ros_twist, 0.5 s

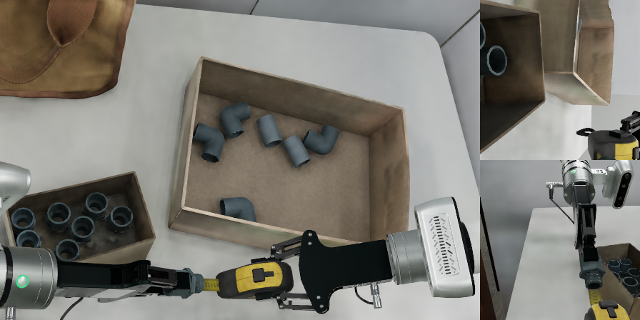R 267 -83 141, 1 88 -47, 100 0 2, 32. L 268 31 148, -2 -93 -37, -1 -37 93, 24. Camera 127 190 855, 35 -32 -88, -13 -95 29

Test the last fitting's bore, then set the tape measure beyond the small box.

right_twist: {linear: {x: 0.001, y: 0.022, z: 0.009}, angular: {x: 0.00, y: 0.00, z: 0.00}}
right_gripper: {position: 0.000}
left_twist: {linear: {x: 0.000, y: 0.000, z: 0.000}, angular: {x: 0.00, y: 0.00, z: 0.00}}
left_gripper: {position: 0.000}
